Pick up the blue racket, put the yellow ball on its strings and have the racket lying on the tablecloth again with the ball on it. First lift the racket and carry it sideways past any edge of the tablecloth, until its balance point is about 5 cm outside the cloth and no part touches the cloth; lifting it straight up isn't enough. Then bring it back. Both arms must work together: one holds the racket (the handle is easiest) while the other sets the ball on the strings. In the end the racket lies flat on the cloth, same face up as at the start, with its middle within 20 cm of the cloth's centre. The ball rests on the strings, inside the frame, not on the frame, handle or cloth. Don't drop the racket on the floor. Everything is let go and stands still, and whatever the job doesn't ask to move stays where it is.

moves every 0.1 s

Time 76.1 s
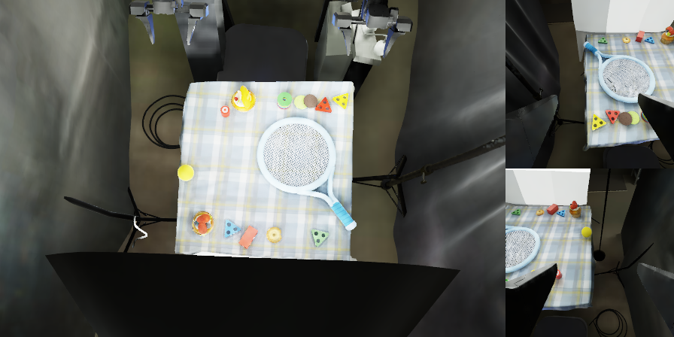C577 R449778399495560421400498505086 L574782389494565424400498506087

L499508492504499503500
L497517485508497505500
L494533471516494510500
L492544460521492514500
L491551456524491516500
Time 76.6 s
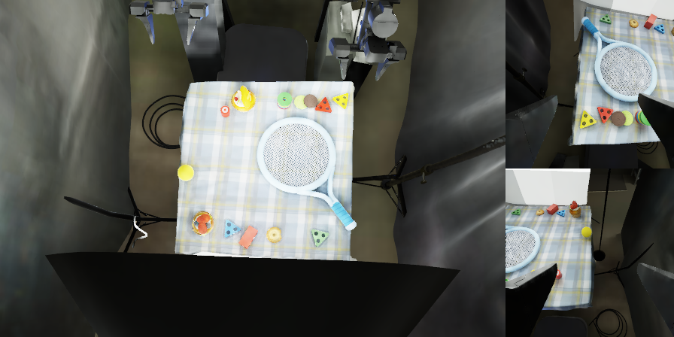C577 R449778399495560421400498505086 L571797378489580441402483495087

L490553457524491516500
L488554459524491516500
L487554460524491516500
L488548468521492514500
L489541474517493512500
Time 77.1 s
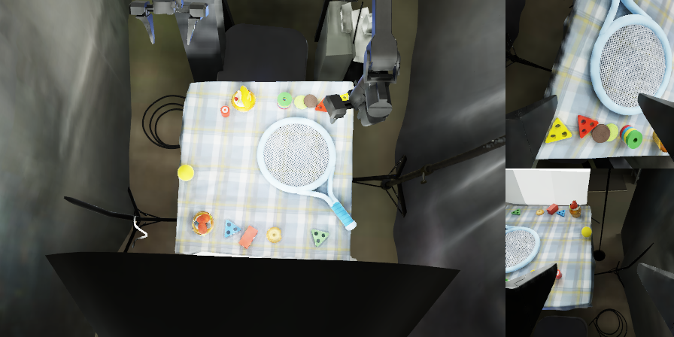C577 R449778399495561421400498505086 L565823361474593473411466469087

L492528483511495508500
L495518490507497505500
L498507496504499502500
L499501498
L500499500
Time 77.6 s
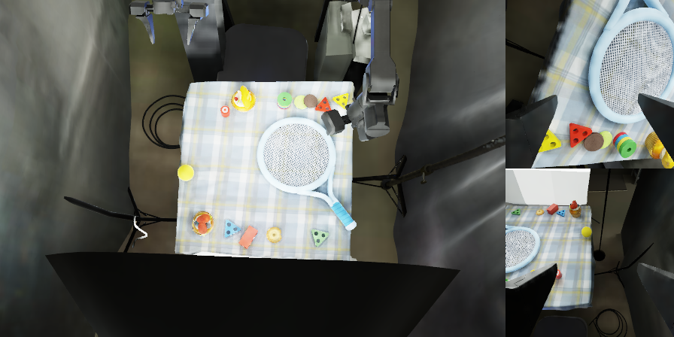C577 R449778399495561421400498505086 L563830358469593481415464462087

hold
hold
hold
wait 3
L495514495499499500479
L490527490499500500479
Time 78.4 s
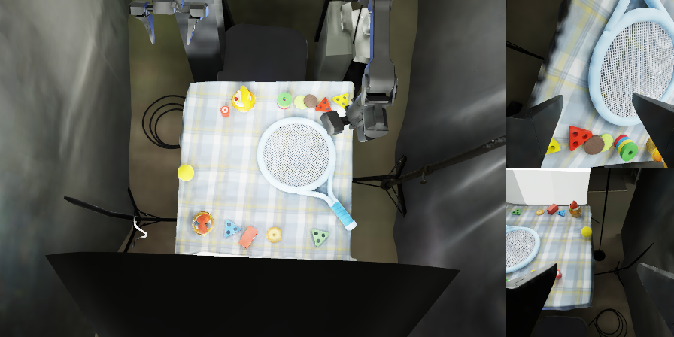C577 R449778399495561421400498505086 L562833357469593480415463462065

L489531490500500500473
L491528492501500500492
L493521494501500500479
L494518496
L497511497500500500493
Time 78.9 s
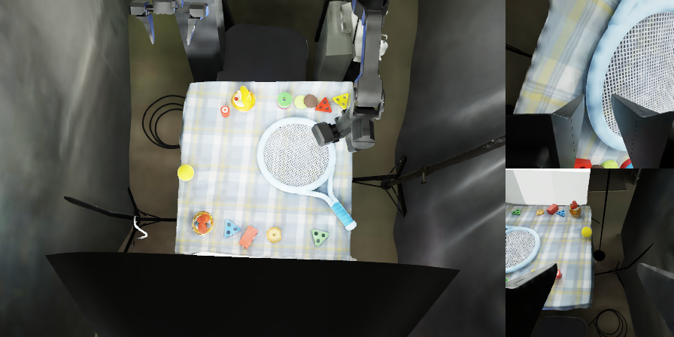C577 R449778399495560421400498505086 L558844353469593481415464462034

L498508498500500500508
L499506500500500500489
L500505501500500500491
L501503501500500500488
L502502501500500500492
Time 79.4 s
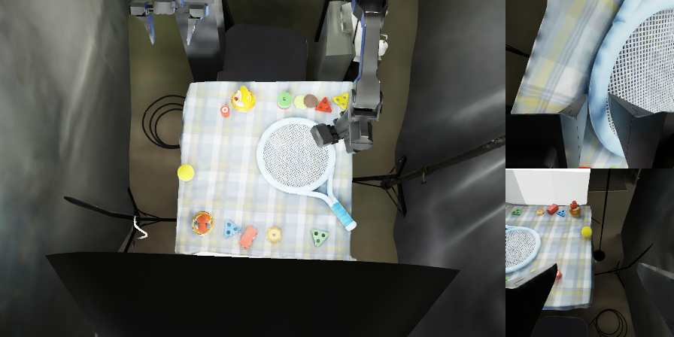C577 R449778399495560421400498505086 L558846353469593481415464462021

L501501500500500500478
L501501500500500500482
L500500500500499500482
L500500500500500500483
hold
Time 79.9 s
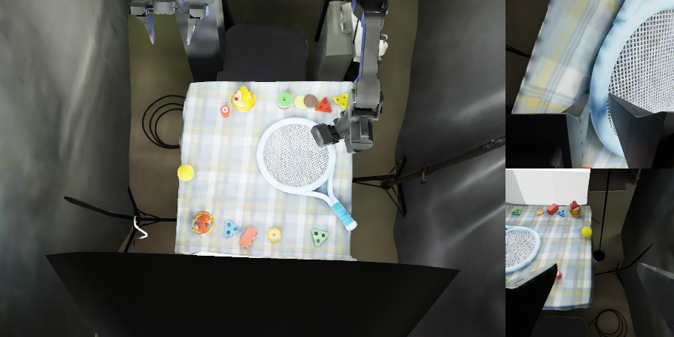C577 R449778399495560421400498505086 L558846353469593480415464462018

R500506492 L503491500
R501512483 L504481501
R502524467502500500500 L522473506500498500490
R503533455503499500500 L538469511
R503537449503499500500 L551478515500497500490
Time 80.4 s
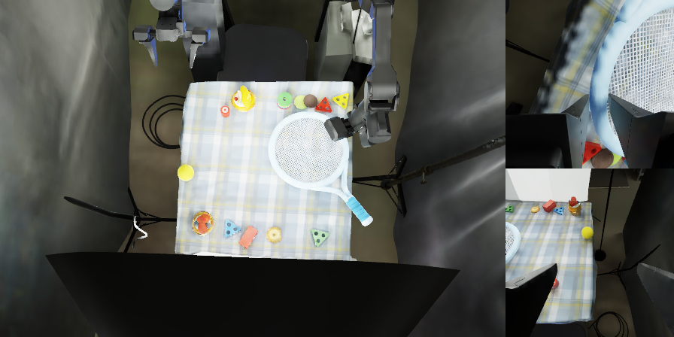C577 R450789385495563422400497504086 L568836356470593480416464460018

R502537449503499500500 L554487516500497500490
R502537449503500500500 L556495517500497500490
R502537450503500500500 L557497517500497500490
R502539450504499500500 L557498517500497501490
R503539450504499500500 L555501517500497501490
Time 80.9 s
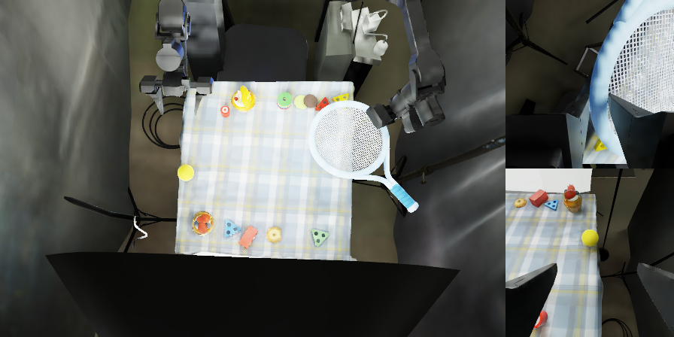C577 R451809359496568426400497503086 L596834365470593478419463455018

R502540450504499501500 L548500514
R502540452505499501500 L541500512500498500490
R502535459505499500500 L526500508
R501531466505499500500 L518500505500498500490
R500521478503499500500 L507500502
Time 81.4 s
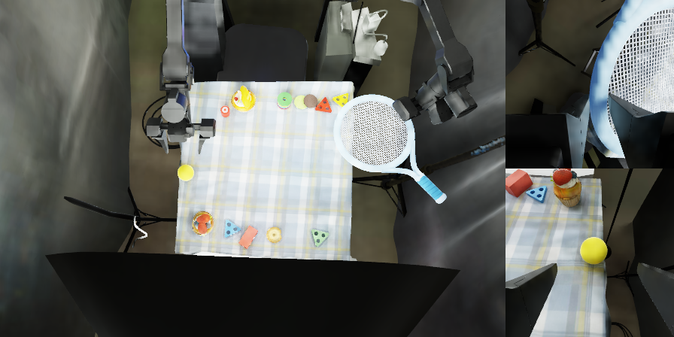C577 R452827339497573432400496501086 L612834369470593477420463453018

R499514486 L502500501
R499507494
R500503498
hold
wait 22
R500510493 L489501497500501500490
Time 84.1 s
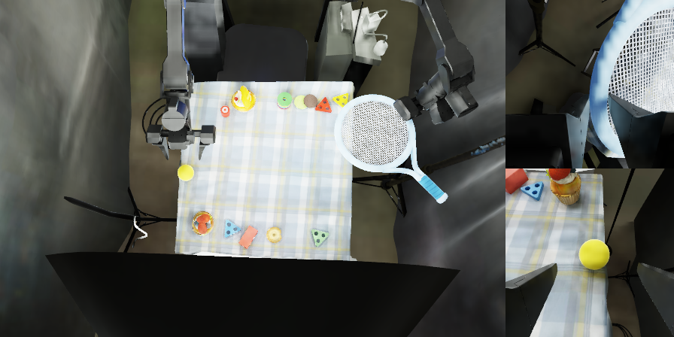C577 R452830336497574433400496501086 L611834369470593477420463453018

R501520485 L478500493
R500523483501500500493 L457501486499503500490
R500519485501500500493 L443502482499503500490
R500513487500500500489 L435506480500504500490
R500511489500500500492 L435506480500503500490
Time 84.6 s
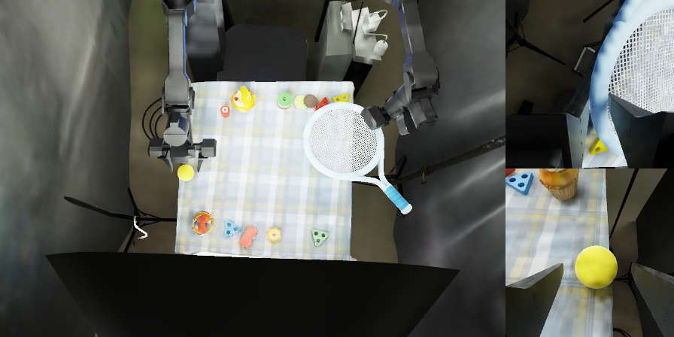C577 R452840329497574433400496501069 L587835362469593479418463457018

R500508493500500500482 L436509480500503500490
R500505496500500500490 L436510480500503500490
R500503499500500500465 L445510482500503500490
R500500499500500500477 L453510485
R500500500500500500483 L471508490499501500490
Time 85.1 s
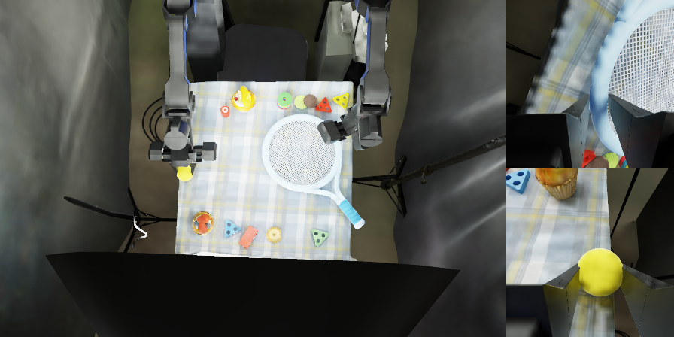C577 R452841328497574433400496501033 L560841354469593481415463461018

R501500500500499500493 L482508494
R503491501500496500493 L494503497
R505478502500492500493 L498500499
R523467505499486499490
R539462508498480499490
